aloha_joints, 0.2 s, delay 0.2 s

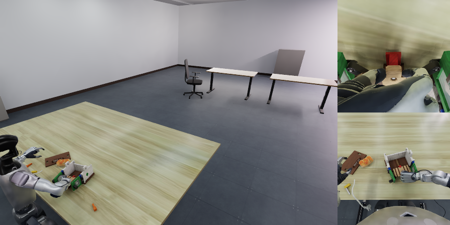R joints -42 -54 76 -5 -100 -14 -27, 242 -41 45, 48 16 -87, -29 96 1, 21, tips -5 78 133, -2 113 132, -12 81 87, -26 81 86, -39 85 77. L joints 45 55 11 -40 31 16 31, 241 248 216, 76 -24 -61, 65 16 75, 42, tips 0 70 136, -1 127 135, 12 82 88, 27 82 88, 40 85 79. Camera -206 -1270 1109, 76 50 -41, 55 -84 0
[0.787, 0.963, 0.185, -0.702, 0.545, 0.272, 0.546, 0.47, 0.000, 0.070, 0.136, -0.001, 0.127, 0.135, 0.012, 0.082, 0.088, 0.027, 0.082, 0.088, 0.040, 0.085, 0.079, -0.741, -0.947, 1.326, -0.089, -1.748, -0.247, -0.469, 0.23, -0.005, 0.078, 0.133, -0.002, 0.113, 0.132, -0.012, 0.081, 0.087, -0.026, 0.081, 0.086, -0.039, 0.085, 0.077]

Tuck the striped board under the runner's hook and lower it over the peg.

[0.787, 0.963, 0.185, -0.702, 0.545, 0.272, 0.546, 0.50, 0.000, 0.070, 0.136, 0.000, 0.127, 0.135, 0.012, 0.082, 0.088, 0.027, 0.082, 0.088, 0.040, 0.086, 0.079, -0.746, -0.948, 1.325, -0.092, -1.744, -0.253, -0.461, 0.37, -0.004, 0.075, 0.134, -0.002, 0.117, 0.133, -0.011, 0.081, 0.086, -0.026, 0.081, 0.086, -0.039, 0.085, 0.077]
